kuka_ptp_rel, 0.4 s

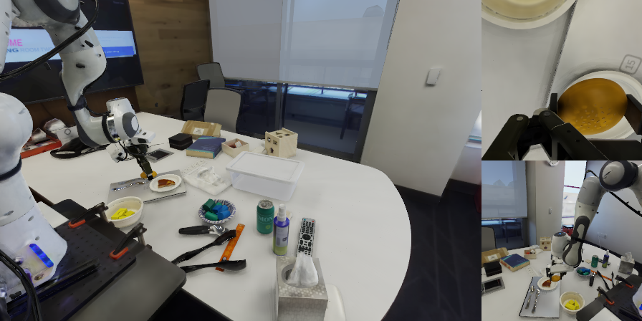R joints 29 36 -6 -132 -19 174 64, 475 205 122, 11 -5 -99, 37 93 0, 69. Camera -61 -624 649, 75 48 -46, 52 -85 -2

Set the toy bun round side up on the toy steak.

PTP_REL {A1 1.77, A2 6.22, A3 -2.14, A4 9.42, A5 0.56, A6 -1.27, A7 0.35}
GRIP(29.4)
